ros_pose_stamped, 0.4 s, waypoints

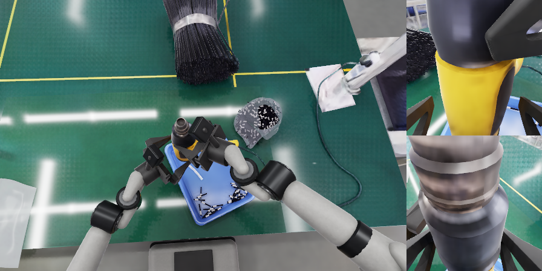R 527 -7 286, 49 77 -41, 84 -55 -1, 60. L 519 8 210, 58 -80 -18, -81 -59 2, 88. Camera 340 -22 852, 32 -6 -95, -8 -100 3
right_pose: {position: {x: 0.5275, y: -0.0070, z: 0.2859}, orientation: {x: -0.740, y: -0.398, z: -0.475, w: 0.261}}
right_gripper: {position: 0.0603}
left_pose: {position: {x: 0.5188, y: 0.0082, z: 0.2095}, orientation: {x: 0.689, y: -0.342, z: 0.566, w: 0.296}}
left_gripper: {position: 0.0883}

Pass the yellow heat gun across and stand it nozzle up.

right_pose: {position: {x: 0.5272, y: -0.0070, z: 0.2853}, orientation: {x: -0.740, y: -0.398, z: -0.475, w: 0.262}}
right_gripper: {position: 0.0194}
left_pose: {position: {x: 0.5250, y: 0.0005, z: 0.2097}, orientation: {x: 0.685, y: -0.347, z: 0.569, w: 0.293}}
left_gripper: {position: 0.0490}
